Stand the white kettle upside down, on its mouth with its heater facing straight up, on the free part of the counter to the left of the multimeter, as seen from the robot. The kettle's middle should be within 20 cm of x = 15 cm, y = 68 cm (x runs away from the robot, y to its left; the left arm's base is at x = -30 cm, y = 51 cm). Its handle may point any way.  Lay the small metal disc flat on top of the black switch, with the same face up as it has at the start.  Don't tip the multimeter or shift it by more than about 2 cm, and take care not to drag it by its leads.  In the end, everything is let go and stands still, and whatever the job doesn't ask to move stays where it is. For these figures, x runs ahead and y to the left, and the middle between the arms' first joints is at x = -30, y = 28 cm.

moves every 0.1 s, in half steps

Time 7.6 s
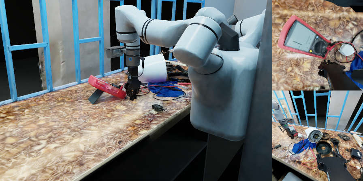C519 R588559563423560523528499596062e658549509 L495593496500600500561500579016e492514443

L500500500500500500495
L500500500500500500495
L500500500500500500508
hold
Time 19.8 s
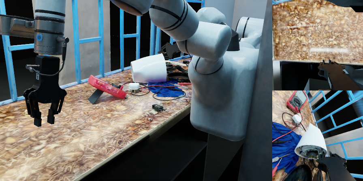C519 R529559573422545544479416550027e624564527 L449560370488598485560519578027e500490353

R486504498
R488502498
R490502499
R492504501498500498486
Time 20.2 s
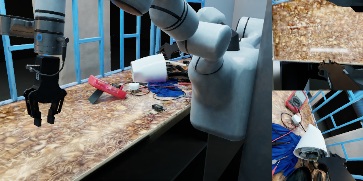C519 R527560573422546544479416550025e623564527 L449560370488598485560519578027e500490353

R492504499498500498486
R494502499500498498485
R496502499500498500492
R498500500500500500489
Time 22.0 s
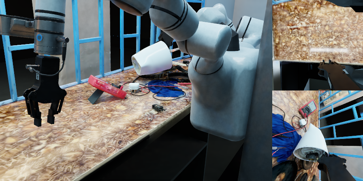C519 R524542566419551530455414525005e621543543 L449560370488598485560519578027e500490353

R478428455524470489495
R476426452525470491495
R477428450525470491495
R477428448523470491495
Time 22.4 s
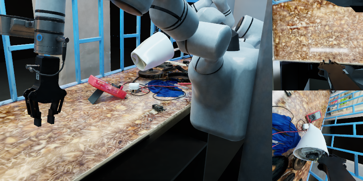C519 R519529556418554519445416500005e616528549 L449560370488598485560519578027e500490353

R475430448523470491495
R473430446523470493495
R473436444525470493495
R474438442525468493495
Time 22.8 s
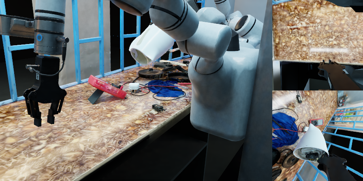C519 R514518544419557510443423474005e608514551 L449560370488598485560519578027e500490353

R474446440523470495495
R472450440521472497495
R479468459514482498495
R479470459514482500495
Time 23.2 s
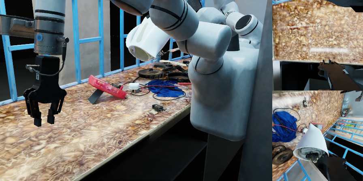C519 R510511533420559503446429454005e601504550 L449560370488598485560519578027e500490353

R475472448518476498495
R480472455514480500495
R478476453514480500495
R473482444518476498495
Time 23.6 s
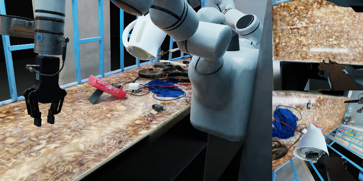C519 R505507523421561497453436439005e594499547 L449560370488598485560519578027e500490353

R477480448514480500495
R477484448512480500495
R472488442516476500495
R475490446514478502495
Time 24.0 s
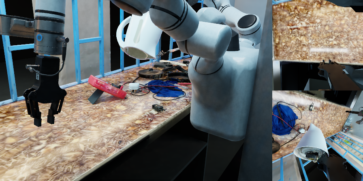C519 R501505512423563491463444426005e586495543 L449560370488598485560519578027e500490353

R473488444514478502495
R470490439516476500495
R475490444512478502496
R475492444512480502496
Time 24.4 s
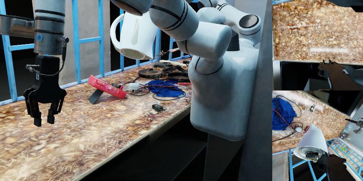C519 R496504501425564485475452416005e579492539 L449560370488598485560519578027e500490353

R470494439516476500496
R473492444514478502496
R473496444514480502496
R470502437516478502496
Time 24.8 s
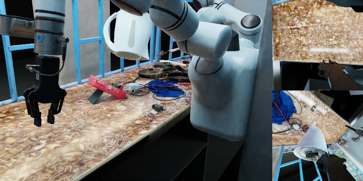C519 R492504492427566482487460409005e573490534 L449560370488598485560519578027e500490353

R472502438512478502496
R472506440512478502496
R470512439514478502496
R470512435514478502496
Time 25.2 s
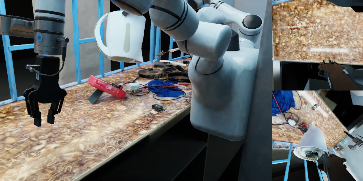C519 R486507477431568476505471404005e564489526 L449560370488598485560519578027e500490353

R472516438514478504496
R470522437514478504496
R470526435512478502496
R479516459508488501496
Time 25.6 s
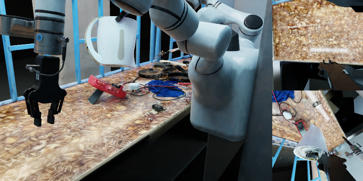C519 R481511467434569472518479404005e559489520 L449560370488598485560519578027e500490353

R481520459508488503496
R476528452510484503496
R472536440510480503496
R479524459508488503496
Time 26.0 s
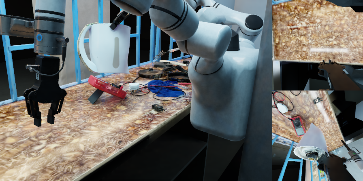C519 R477516457436570469529485405005e555492514 L449560370488598485560519578027e500490353

R481526461508488503496
R476530452510484503496
R472538442510482503496
R481524459506488503496
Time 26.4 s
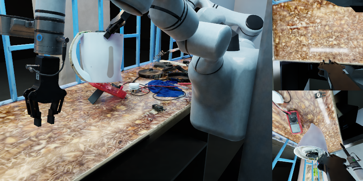C519 R473523447439571467540491409005e550495507 L449560370488598485560519578027e500490353

R481526459508488503496
R476532452510484503495
R474540440510480503495
R481528459506488503495
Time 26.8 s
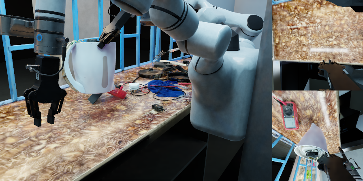C519 R469529438441573464549497413005e548497501 L449560370488598485560519578027e500490353

R483532465508488501495
R479544463512484502495
R480552457510484501495
R486536468508488501495
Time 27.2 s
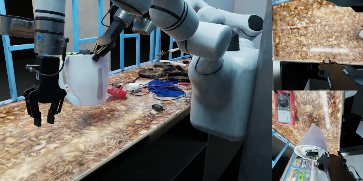C519 R466538431444575463558502418005e545500494 L449560370488598485560519578027e500490353

R489532478506490501495
R490532485506492501495
R494534487506492499495
R493528491506494501495
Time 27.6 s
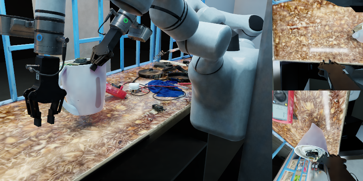C519 R465545427448577463563506422005e544502489 L449560370488598485560519578027e500490353

R493520491504496501495
R495516493504496501495
R495512495
R495510495502496502495
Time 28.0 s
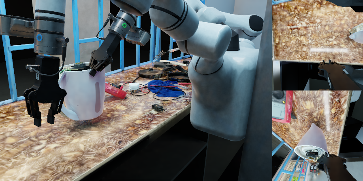C519 R464548426449578463565507424005e544503487 L449560370488598485560519578027e500490353

R494510497
R494510499502498500495
R494510499504496501495
R497506495
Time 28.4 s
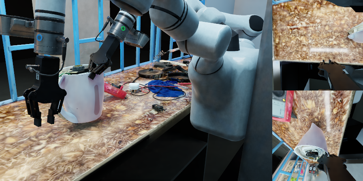C519 R464551425450578463566508426005e544504486 L449560370488598485560519578027e500490353

R499500496
hold
R496498499
R496498499
R498496500
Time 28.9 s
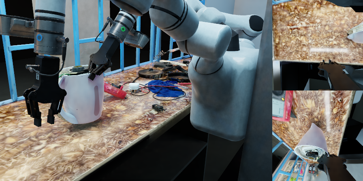C519 R464551425450578463567508426005e544504486 L449560370488598485560519578027e500490353

hold
hold
hold
hold
R504506501502496502495
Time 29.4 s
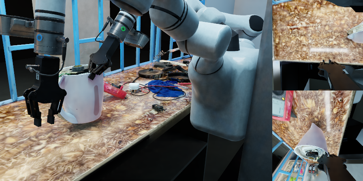C519 R464551425449578463567508426005e544504486 L449560370488598485560519578027e500490353

R508514499503494506495
R510516501503494506495
R510514501501494504495
R506508503
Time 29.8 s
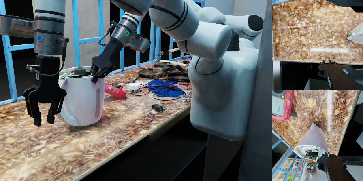C519 R466553425448577462570512429005e543507491 L449560370488598485560519578027e500490353

R502508502
R500510502502498502495
R502512500
R504514499
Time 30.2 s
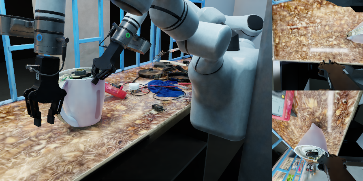C519 R466555425448576462570513430005e543509492 L449560370488598485560519578027e500490353

R502510498
R500506498
R500504498
hold
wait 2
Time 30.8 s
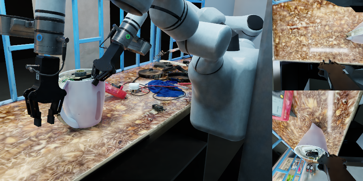C519 R466555425448576462570513430005e543509492 L449560370488598485560519578027e500490353

hold
R500502500500500500517
R500500500500500500517
R504502501500500500514
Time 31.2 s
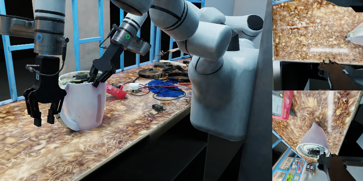C519 R466555424447576462570514430020e543509492 L449560370488598485560519578027e500490353

R504504503
R502504502
hold
hold
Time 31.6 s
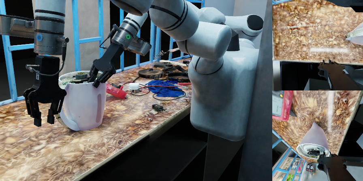C519 R466555425447576462570514430021e543509493 L449560370488598485560519578027e500490353

R513474510
R526446518
R535416527
R542406532
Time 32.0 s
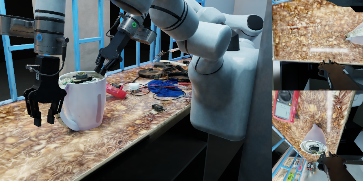C519 R471547428448576462570513430021e544505496 L449560370488598485560519578027e500490353

R525438522
R505478509
hold
hold
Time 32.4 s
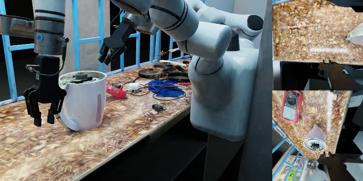C519 R474539430447576462570514430021e546501498 L449560370488598485560519578027e500490353

hold
hold
hold
hold
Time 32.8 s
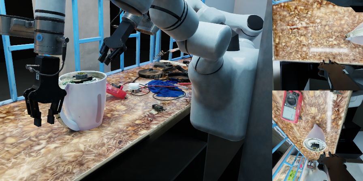C519 R474539430447576462570514430021e546501498 L449560370488598485560519578027e500490353

hold
hold
hold
hold
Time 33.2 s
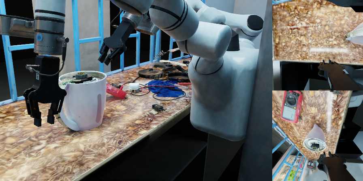C519 R474539430447576462570514430021e546501498 L449560370488598485560519578027e500490353

hold
hold
hold
hold
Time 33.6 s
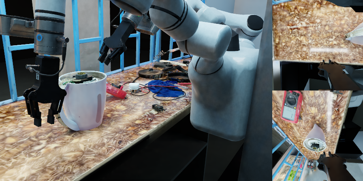C519 R474539430447576462570514430021e546501498 L449560370488598485560519578027e500490353

done
